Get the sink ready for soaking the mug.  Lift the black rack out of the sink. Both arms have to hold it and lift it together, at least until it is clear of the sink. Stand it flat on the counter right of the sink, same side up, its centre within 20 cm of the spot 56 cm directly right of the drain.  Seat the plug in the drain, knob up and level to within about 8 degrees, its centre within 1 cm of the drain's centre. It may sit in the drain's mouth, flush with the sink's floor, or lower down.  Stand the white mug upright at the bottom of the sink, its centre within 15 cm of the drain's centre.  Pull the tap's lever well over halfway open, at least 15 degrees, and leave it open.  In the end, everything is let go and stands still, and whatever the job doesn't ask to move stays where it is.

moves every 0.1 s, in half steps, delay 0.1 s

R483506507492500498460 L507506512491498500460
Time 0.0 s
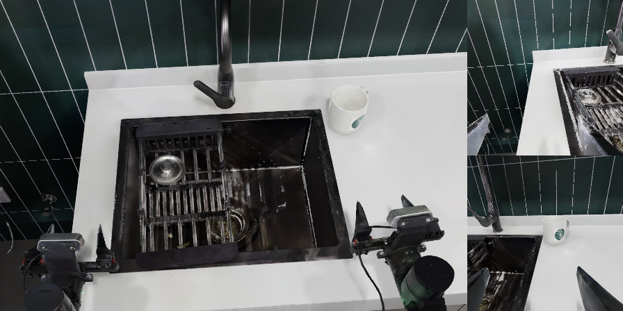C555 R569711372484499599599504516088 L423719362497504600600505502088

R465514517484500497460 L516512523483498498460
R445516527475504497461 L524508538474494499460
R434512537471506495480 L529506551470492497468
R416518546464508496492 L536514564462490495480
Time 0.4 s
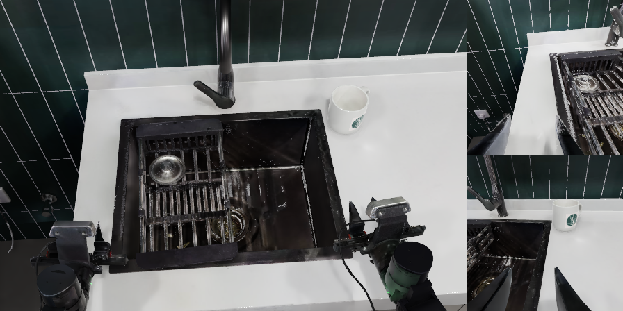C555 R559717375481516597598504519040 L427724367497522597600506502038

R404524552460508496500 L540520570456488494492
R395528552455508496500 L544524574452488495500
R396534550451508496500 L546534571447488495500
R397542548449508495500 L546536566445488494500
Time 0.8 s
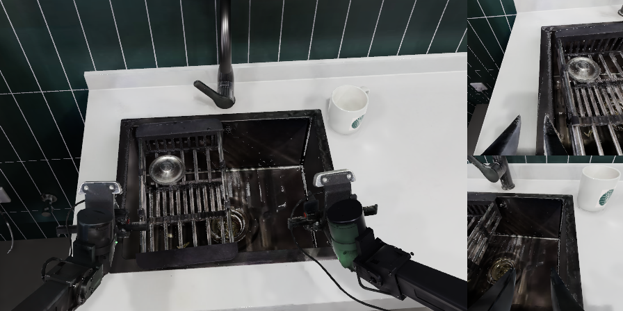C555 R539723385484544588599504516036 L436729382492551585600506505024

R396546546448506493500 L544538561444490496500
R395546543446504492500 L535544552455492496500
R392546541444502493500 L531550546466494497500
R398548537445502494500 L520542532481496498500
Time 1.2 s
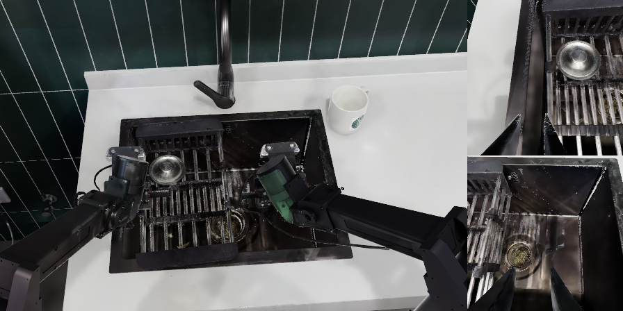C555 R518731395489572569599504512036 L443737395490575565599506509024

R402548533446502492500 L512528521492498498500
R421546526461502493500 L506510510
R439544520474502494500 L503498508
R461532512487502496500 L502492505
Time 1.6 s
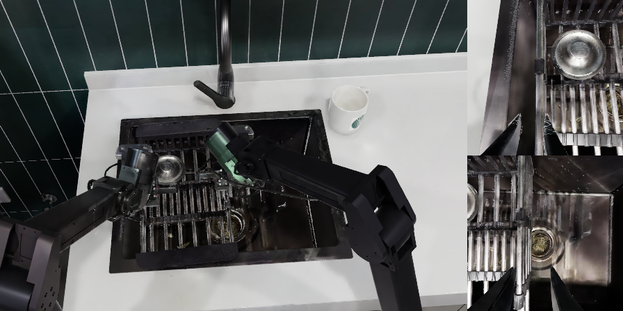C555 R499741404492588546599504510036 L445743398489580559599506510024

R475520510495502497500 L503494504
R489506504 L501494503
L501494503
R501494498 L501496503
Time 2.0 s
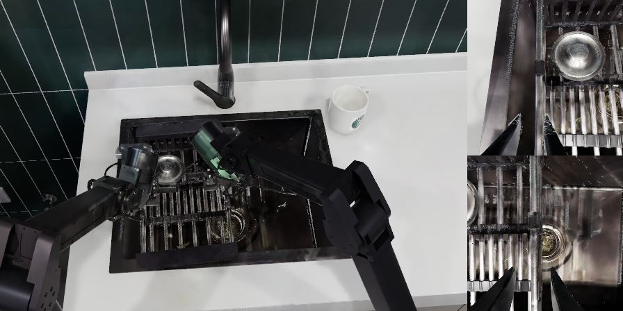C555 R495745406493590542599503509036 L445743398489580559599506510024

R501494498 L501496503
R501494498
R502496501
R502496501
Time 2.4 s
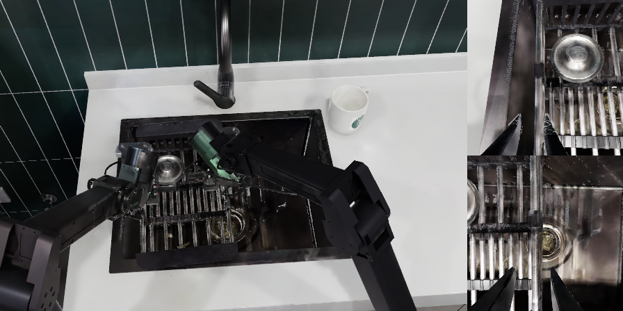C555 R495745405493591542600503509036 L446742399489579560599506510024

hold
hold
R502518501 L503514499
R502540501 L504530500
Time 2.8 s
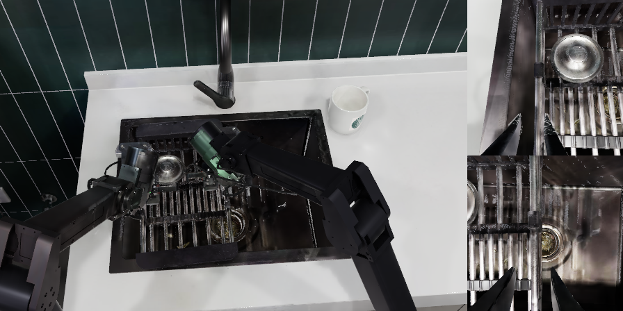C555 R495745405494591542600503509036 L446742399489579560599506510024

R500564500 L504540497
R499578502 L504542497
R499568502 L503534499
R500550504 L502530501
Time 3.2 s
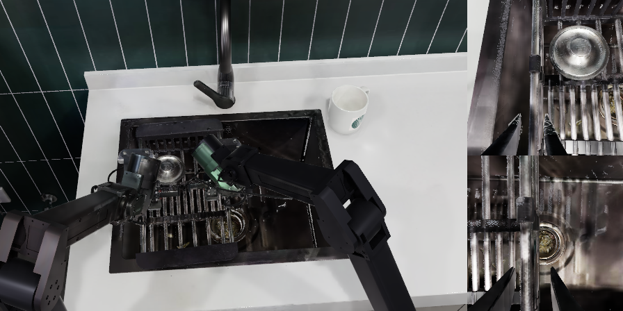C555 R495756405494591542600502509036 L446748398489579560599505510024

R497524505501500503464 L502520501500500500476
R501514503500500500464 L501510498500500500476
R502508501500498500479 L501506498500500500488
R500508500500498500493 L502506496500500500493
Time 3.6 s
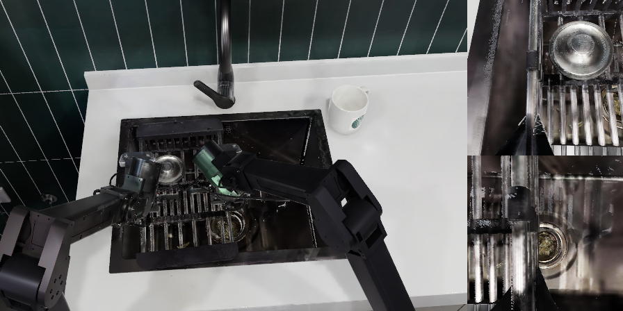C555 R495759405494590542600503509008 L446751399489579560599505511008

R500508500500500500493 L502506496500500500493
R502508501497500501492 L502506496500500500493
R502508501 L501506498
R500508500 L501506498
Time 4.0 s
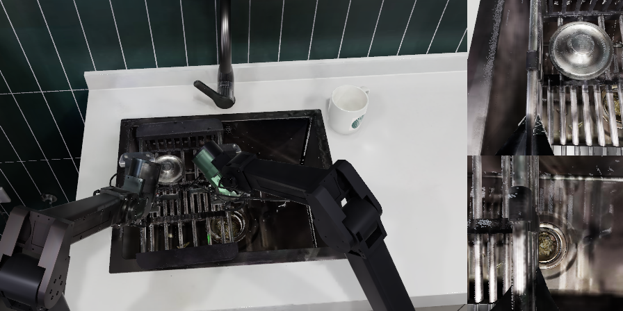C555 R495759405494590543600503509008 L446751399489579561599505511008

R498508499 L502506496
R498506499 L502504496
R499506497 L500504496
R499506497 L500504496
R499506497 L500504496
R499506497 L500504496
R498492499493500501493 L500490500493502501493
R500478500489502499493 L501474503488502501493
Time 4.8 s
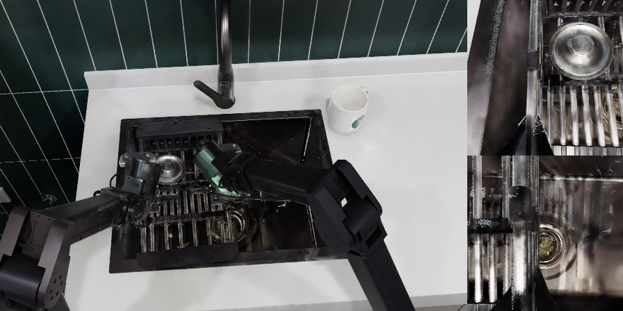C555 R495759405494590542599502510008 L446750399489579561599505511008

R499456497482502500493 L500454504482504500492
R501440498479504501493 L498440508481504498492
R500434500480506499493 L499434511481504498492
R502434501482506500493 L501436512481504498492
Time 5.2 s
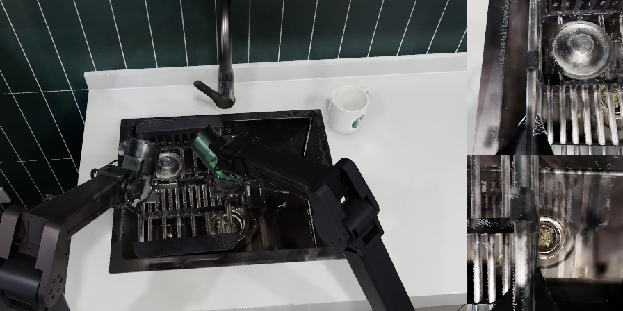C555 R495753405495594532600502509008 L446743400490585552599506509008

R502450496487506500493 L502450505486504498492
R502460496489504499493 L502464501490504497492
R508472479495504502493 L507474481
R516476461 L518476462
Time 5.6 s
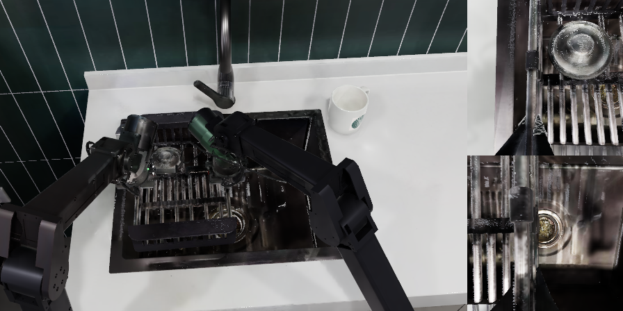C555 R495746405496597524600502507008 L446736401491589544600506507008

R534468448504504502493 L534470448
R542460449510506503493 L543460447509502500492
R568448460517508502493 L569452462518506500492
R587442471523512502493 L586446477522508500492
